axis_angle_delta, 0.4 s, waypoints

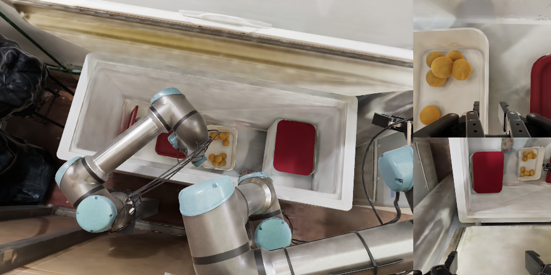R 360 -533 1048, 47 -2 -88, 6 100 0, 87. L 410 4 142, -15 -14 -98, -2 99 -14, 29. Camera 98 -61 1748, 21 3 -98, 12 -99 0

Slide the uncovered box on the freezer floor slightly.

left position: -0.5 -1.0 -6.7; rotation: 0.43 0.63 -0.65 0.1; gripper: 3.0
